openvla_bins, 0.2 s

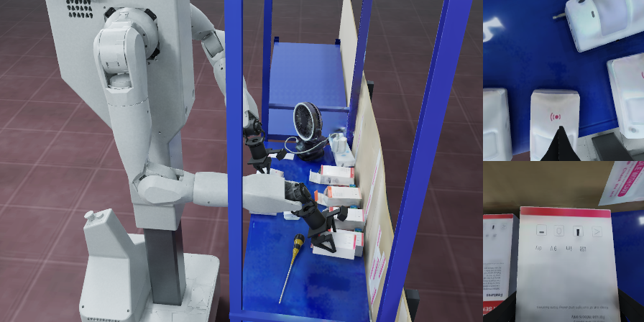R 295 262 1750, 60 73 33, -22 55 -81, 69. L 97 56 2086, 31 85 43, -37 52 -77, 0. Base. Head 0 64. Camera 1314, 0 -83 -56

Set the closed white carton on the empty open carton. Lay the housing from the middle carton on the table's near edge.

128 128 128 128 128 128 188 127 127 130 127 130 128 116 128 128 128 128 128
